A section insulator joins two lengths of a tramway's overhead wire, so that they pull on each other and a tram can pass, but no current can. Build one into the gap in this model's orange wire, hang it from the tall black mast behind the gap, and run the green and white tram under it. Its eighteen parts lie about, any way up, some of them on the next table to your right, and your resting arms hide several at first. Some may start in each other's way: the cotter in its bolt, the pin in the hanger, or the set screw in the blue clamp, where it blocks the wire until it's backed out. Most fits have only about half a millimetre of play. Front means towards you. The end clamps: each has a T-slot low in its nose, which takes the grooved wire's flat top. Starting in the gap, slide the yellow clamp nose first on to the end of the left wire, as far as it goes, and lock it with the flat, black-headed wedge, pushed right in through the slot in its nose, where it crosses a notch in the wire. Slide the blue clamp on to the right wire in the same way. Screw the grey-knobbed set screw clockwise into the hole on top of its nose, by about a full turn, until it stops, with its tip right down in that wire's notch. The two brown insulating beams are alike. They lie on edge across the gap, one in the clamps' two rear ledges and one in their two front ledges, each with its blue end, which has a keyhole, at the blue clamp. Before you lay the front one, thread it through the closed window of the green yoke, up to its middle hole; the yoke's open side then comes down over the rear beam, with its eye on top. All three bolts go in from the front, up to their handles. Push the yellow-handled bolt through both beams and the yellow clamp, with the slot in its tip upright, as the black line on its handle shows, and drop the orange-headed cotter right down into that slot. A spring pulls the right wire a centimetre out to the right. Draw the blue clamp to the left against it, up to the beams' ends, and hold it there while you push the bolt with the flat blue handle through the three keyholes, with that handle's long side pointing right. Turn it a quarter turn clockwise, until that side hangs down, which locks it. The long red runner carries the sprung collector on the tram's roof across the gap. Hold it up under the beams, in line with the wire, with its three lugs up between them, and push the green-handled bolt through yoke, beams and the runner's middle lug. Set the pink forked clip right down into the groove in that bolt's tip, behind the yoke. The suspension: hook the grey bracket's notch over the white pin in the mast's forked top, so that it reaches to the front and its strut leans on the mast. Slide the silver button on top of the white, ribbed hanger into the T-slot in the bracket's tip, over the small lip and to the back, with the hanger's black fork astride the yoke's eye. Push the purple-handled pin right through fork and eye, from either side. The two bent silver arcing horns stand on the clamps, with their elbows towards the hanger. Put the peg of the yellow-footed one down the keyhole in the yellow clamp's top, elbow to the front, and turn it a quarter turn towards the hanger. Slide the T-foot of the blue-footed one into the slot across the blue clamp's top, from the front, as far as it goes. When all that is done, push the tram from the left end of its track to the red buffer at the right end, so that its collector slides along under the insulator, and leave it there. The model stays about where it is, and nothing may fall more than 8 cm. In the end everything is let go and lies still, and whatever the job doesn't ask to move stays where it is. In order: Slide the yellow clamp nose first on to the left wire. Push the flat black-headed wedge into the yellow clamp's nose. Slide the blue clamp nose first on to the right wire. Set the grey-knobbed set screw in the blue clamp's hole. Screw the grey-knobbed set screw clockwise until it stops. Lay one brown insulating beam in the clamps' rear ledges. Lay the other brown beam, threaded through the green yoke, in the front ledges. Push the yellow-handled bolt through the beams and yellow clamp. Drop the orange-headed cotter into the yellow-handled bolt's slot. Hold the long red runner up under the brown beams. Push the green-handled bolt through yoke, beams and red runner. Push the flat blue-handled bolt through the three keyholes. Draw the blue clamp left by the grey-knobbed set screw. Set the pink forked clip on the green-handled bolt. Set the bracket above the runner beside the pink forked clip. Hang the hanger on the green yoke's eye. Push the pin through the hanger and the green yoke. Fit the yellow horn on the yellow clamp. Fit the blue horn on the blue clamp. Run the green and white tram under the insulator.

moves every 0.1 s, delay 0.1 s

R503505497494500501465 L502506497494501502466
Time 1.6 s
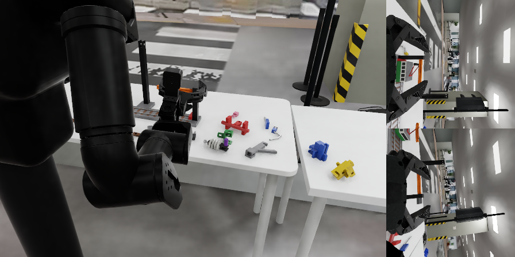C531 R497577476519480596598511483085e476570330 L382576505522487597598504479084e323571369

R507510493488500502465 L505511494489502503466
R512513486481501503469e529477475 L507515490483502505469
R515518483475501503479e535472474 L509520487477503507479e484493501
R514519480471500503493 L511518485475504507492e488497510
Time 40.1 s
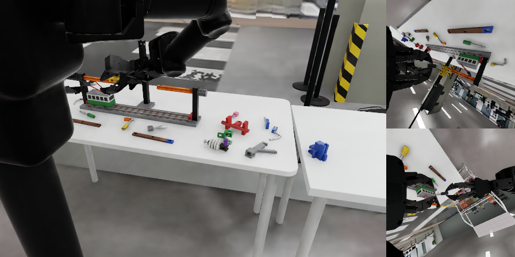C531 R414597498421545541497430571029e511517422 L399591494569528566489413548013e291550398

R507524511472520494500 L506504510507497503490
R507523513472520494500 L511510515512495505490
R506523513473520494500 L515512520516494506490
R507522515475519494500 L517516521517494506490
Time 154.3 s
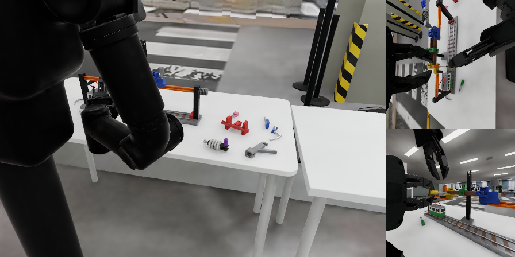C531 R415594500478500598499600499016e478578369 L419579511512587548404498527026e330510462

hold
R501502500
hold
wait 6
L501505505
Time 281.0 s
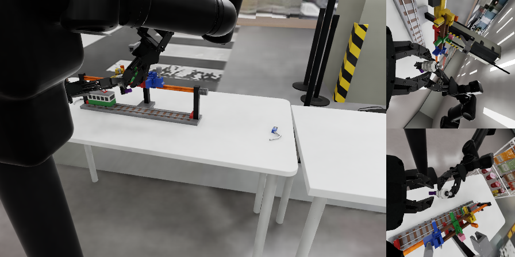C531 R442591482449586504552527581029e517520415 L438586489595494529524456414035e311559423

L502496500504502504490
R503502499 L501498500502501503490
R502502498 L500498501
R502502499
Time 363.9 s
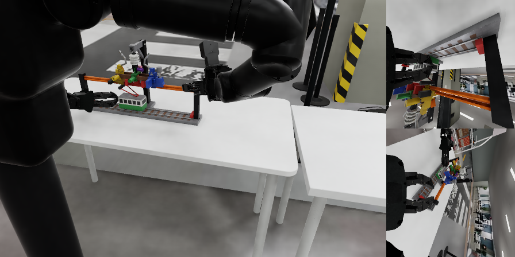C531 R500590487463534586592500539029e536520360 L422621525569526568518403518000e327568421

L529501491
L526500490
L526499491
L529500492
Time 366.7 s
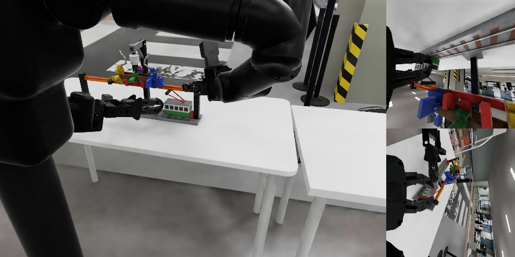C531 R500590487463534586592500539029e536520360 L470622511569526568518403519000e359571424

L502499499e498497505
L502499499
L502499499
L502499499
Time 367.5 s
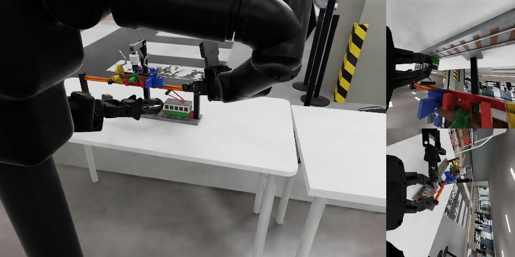C531 R500590487463534586592500539029e536520360 L470622511568526568519403518000e359570424

hold
hold
L495498497
L489497494
L481497488
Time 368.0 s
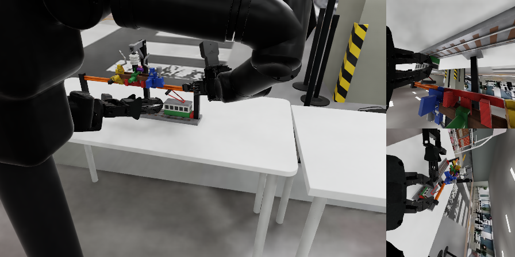C531 R500590487463534586592500539029e536520360 L470620509570525567518403517000e355571424

L472499486
L467498484e461502493
L468496483e462500493
L474497485
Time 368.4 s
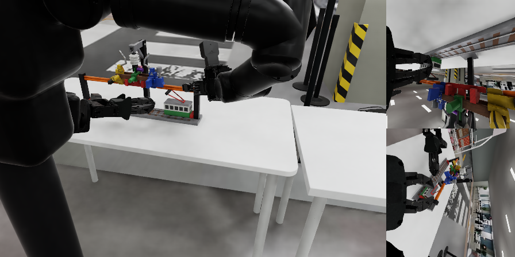C531 R500590487463534586592500539029e536520360 L459617502570525567518403518000e343572421

L478499488500500501530
L479500492500500501530
L480501495499499501525
L483501496499498501512
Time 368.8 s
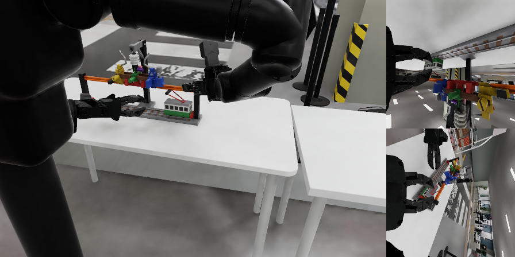C531 R500590487463534586592500539029e536520360 L453615497571525566518403517026e335571419

L485501499500498501505
L488503502
L488503503
L488502502
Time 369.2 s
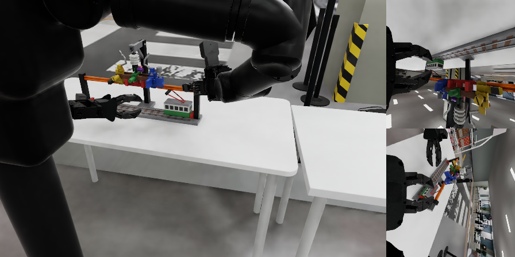C531 R500590487463534586592500539029e536520360 L451614495571525566518403517030e331571417

L486502501
L486502501
L487502502
L490503504
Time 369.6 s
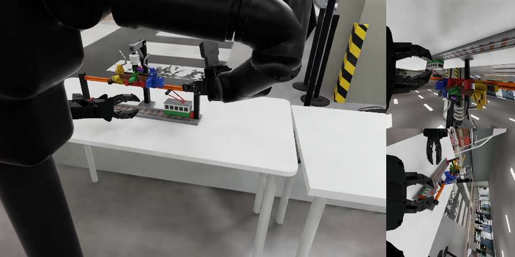C531 R500590487463534586592500539029e536520360 L448614493571525566518403517030e329571417

L492504505
L493504505
L493504505
L493504505
L494503504
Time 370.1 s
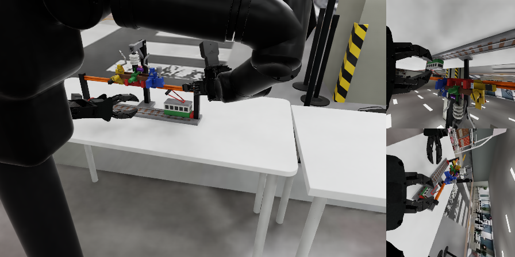C531 R500590487463534586592500539029e536520360 L448614494570525567518403518030e328571416

L496503503
L498502502
hold
hold
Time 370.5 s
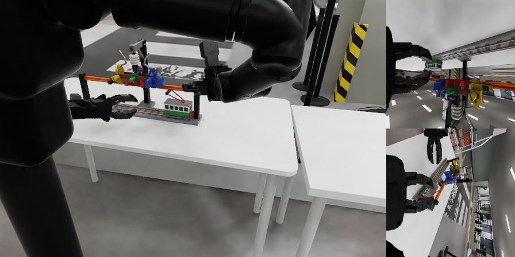C531 R500590487463534586592500539029e536520360 L447615495569526567519403518030e328571415

hold
L493495504500496497500
L486489509500492493500
L476481514501485488500
L469475519501480484500
L465473521500479482500
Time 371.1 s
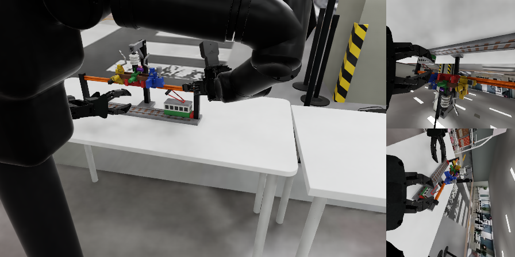C531 R500590487463534586592500539029e536520360 L437607501557515581499402518030e329573410

L461471523501478482500
L465474521501480484500
L472479516501483486500
L480485512501488491500
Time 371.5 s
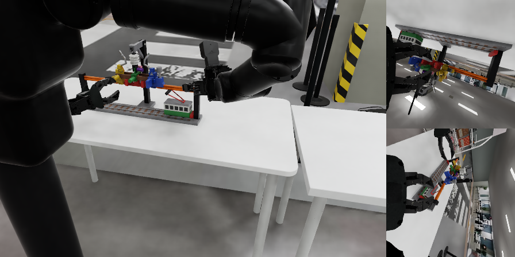C531 R500590487463534586592500539029e536520360 L423597509534502594472405512030e334576402

L486490509500492494500
L493494505500496496500
L499497501
hold
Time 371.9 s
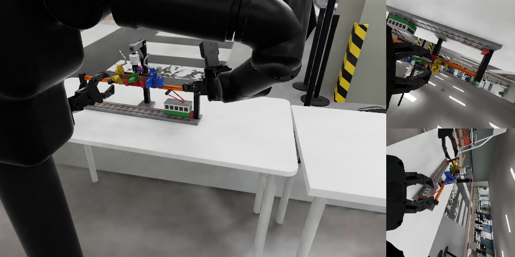C531 R500590487463534586592500539029e536520360 L419595512527501596466407510030e337577400

L501499500
L501498500
L501498500
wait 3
L503499505500500499500
L505499510500500497500
L503498510
L501499509
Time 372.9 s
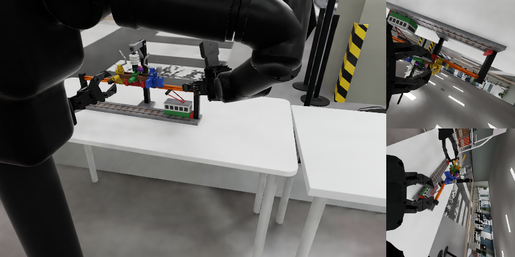C531 R500590487463534586592500539029e536520360 L421594514527500596463408510030e338577401

L502500508
L502499508500500499500e499498512
L501500507e497497512
L502499506
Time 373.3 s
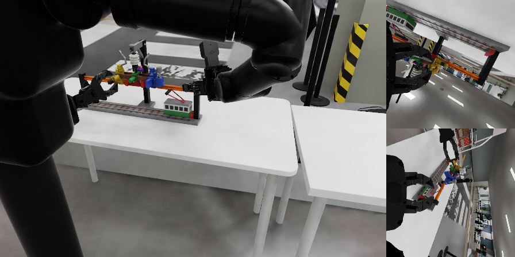C531 R500590487463534586592500539029e536520360 L421594517527499596462408510030e339577404

L503501506
L502501507
L502500504500501501480
L501500502500500501480
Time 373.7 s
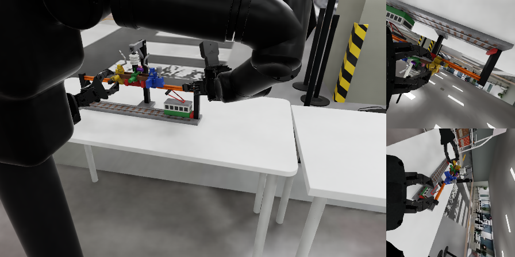C531 R500590487463534586592500539029e536520360 L422594519528500596462408511026e339576406

L500500501500500500484
L500500500500500500492
L500500500500500500495
L500500500500500500495
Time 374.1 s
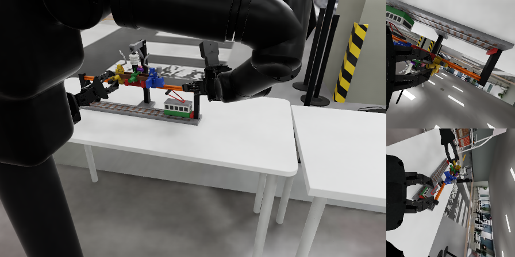C531 R500590487463534586592500539029e536520360 L422594519527500596462408511015e339576407

L500500500500500500495
L500500500501500505504
L500500500502500509500
L500500500503500512500
L500500500504500514500
L501500500505500515500e497495516
